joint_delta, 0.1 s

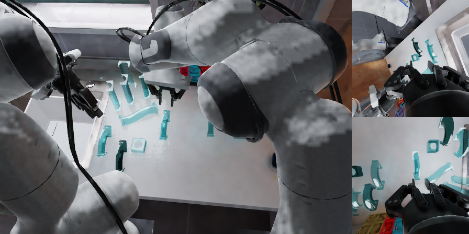R joints 39 26 -6 -110 17 127 25, 464 131 299, -23 9 -97, 8 99 7, 39. L joints 38 12 -8 -126 -17 98 64, 359 344 358, -38 -56 -74, 32 67 -67, 55. Camera -106 -12 1117, 53 11 -84, 10 -99 -6

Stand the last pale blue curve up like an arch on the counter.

R477438501411528578465499 L500500500500500500500501
